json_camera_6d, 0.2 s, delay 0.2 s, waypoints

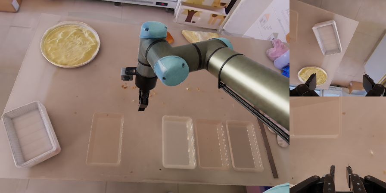R -12 35 715, -13 70 70, -2 -71 71, 24. L -391 79 269, -24 -7 97, -96 20 -22, 87. Camera 750, 13 -41 -90
{"right": {"position": [-0.012, 0.035, 0.715], "rotation": [-0.991, -0.080, -0.102, -0.016, -0.706, 0.708], "gripper": 0.024}, "left": {"position": [-0.391, 0.079, 0.269], "rotation": [0.175, 0.978, 0.114, -0.955, 0.197, -0.221], "gripper": 0.087}}

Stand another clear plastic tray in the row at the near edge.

{"right": {"position": [0.107, 0.031, 0.711], "rotation": [-0.991, -0.081, -0.108, -0.019, -0.709, 0.705], "gripper": 0.024}, "left": {"position": [-0.391, 0.079, 0.269], "rotation": [0.175, 0.978, 0.114, -0.955, 0.197, -0.221], "gripper": 0.087}}
